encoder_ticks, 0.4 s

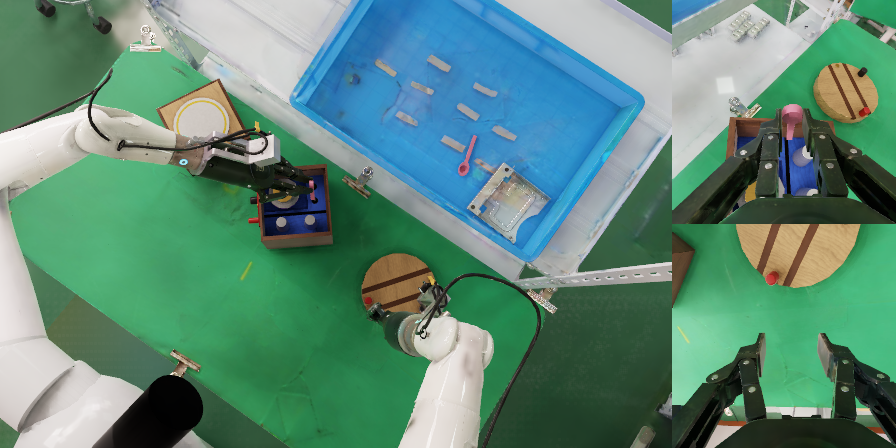R joints 141 -61 -133 61 -44 -76 116, 394 -206 188, -5 21 -98, -17 -97 -19, 49. L joints -113 36 94 -78 49 43 -46, 526 83 240, 40 -69 -60, -76 -62 20, 19. Camera 329 -141 1539, 13 10 -99, 60 -80 0
3657,1353,536,2739,1551,1181,3373,49,765,2460,3122,1156,2610,2534,1528,19

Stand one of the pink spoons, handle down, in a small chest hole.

3657,1353,536,2739,1551,1181,3373,50,845,2470,3081,1172,2630,2511,1704,6
